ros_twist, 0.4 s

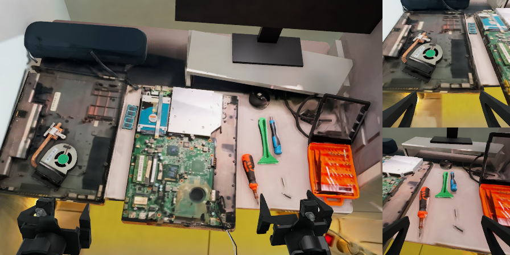R 450 -237 71, 93 0 -36, 1 -100 3, 99. L 460 222 62, 84 -12 -53, -15 -99 -2, 84. Camera 264 28 821, 43 -9 -90, -8 -100 6

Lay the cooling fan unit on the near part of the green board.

right_twist: {linear: {x: 0.000, y: 0.000, z: 0.000}, angular: {x: 0.00, y: 0.00, z: 0.00}}
right_gripper: {position: 0.099}
left_twist: {linear: {x: 0.097, y: 0.046, z: 0.033}, angular: {x: 0.12, y: 0.49, z: -0.41}}
left_gripper: {position: 0.085}
